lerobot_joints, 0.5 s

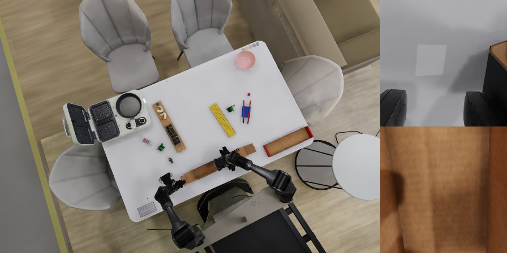R joints 35 114 -78 2 54 -54, 313 -64 14, 0 8 -100, 100 -2 0, 67. L joints 12 105 -59 -35 59 32, 308 260 43, 1 -46 -89, 1 -89 46, 36. Camera 401 135 1497, 13 -5 -99, -42 -91 -1
{"right_j1.pos": 34.9, "right_j2.pos": 114.0, "right_j3.pos": -78.4, "right_j4.pos": 2.1, "right_j5.pos": 54.3, "right_j6.pos": -54.3, "right_grip.pos": 80, "left_j1.pos": 11.7, "left_j2.pos": 104.6, "left_j3.pos": -58.6, "left_j4.pos": -35.3, "left_j5.pos": 59.0, "left_j6.pos": 32.0, "left_grip.pos": 43}

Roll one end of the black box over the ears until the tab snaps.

{"right_j1.pos": 34.9, "right_j2.pos": 114.0, "right_j3.pos": -78.4, "right_j4.pos": 2.1, "right_j5.pos": 54.3, "right_j6.pos": -54.3, "right_grip.pos": 78, "left_j1.pos": 9.5, "left_j2.pos": 104.8, "left_j3.pos": -58.6, "left_j4.pos": -44.7, "left_j5.pos": 63.5, "left_j6.pos": 35.0, "left_grip.pos": 57}
